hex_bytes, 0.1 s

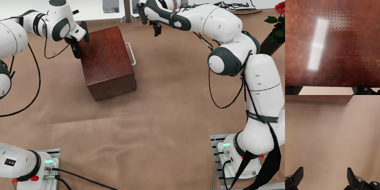R 58 914 854, -3 100 5, -31 -5 95, 88. L -388 931 709, -4 100 1, 30 2 -95, 88. Camera 1102, -1 91 42, 100 1 0

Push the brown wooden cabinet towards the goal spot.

80080080080080080000C7FB7E07FB80B7ED822000
